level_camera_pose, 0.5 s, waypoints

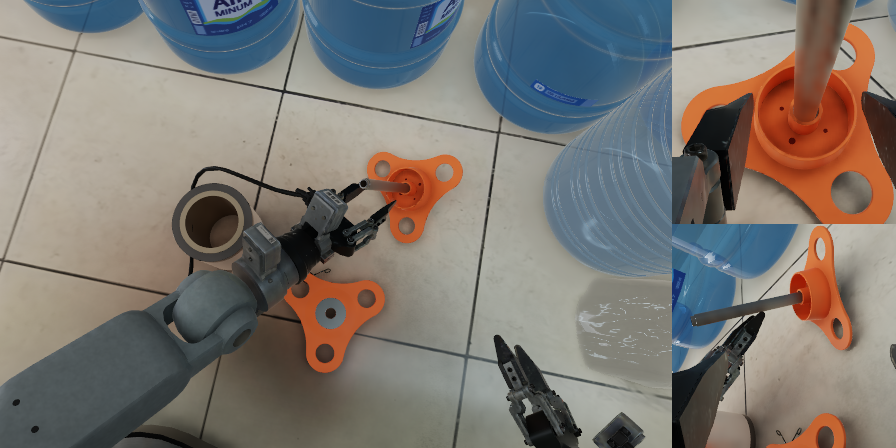R 216 563 -41, -23 42 87, 61 76 -21, 74. L 73 662 175, 72 36 59, 69 -26 -68, 49. Camera 772, 1 98 19, 100 -1 0
R554641240477542587561576479074 L518666294572536559569474432049

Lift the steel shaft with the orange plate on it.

R554641240477543587561576479074 L522668296572536559569474432042
